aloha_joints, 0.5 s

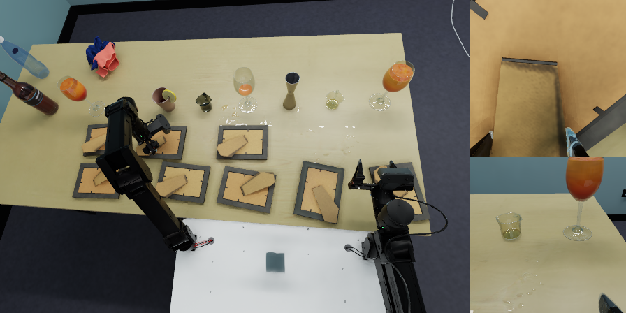R joints 4 7 2 -1 4 6, 247 -296 135, 99 1 -13, -1 -99 -10, 88. L joints 26 121 97 -67 -2 79, 354 482 27, -5 3 -100, -80 -60 2, 52. Camera -14 11 943, 33 14 -93, 5 -99 -13
[0.457, 2.119, 1.690, -1.167, -0.036, 1.375, 0.59, 0.075, 0.115, 0.033, -0.025, 0.064, 0.100, 1.00]

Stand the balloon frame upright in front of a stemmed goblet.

[0.445, 2.054, 1.802, -1.326, 0.014, 1.356, 0.12, 0.409, 0.399, 0.223, 0.011, 0.194, 0.203, 1.00]
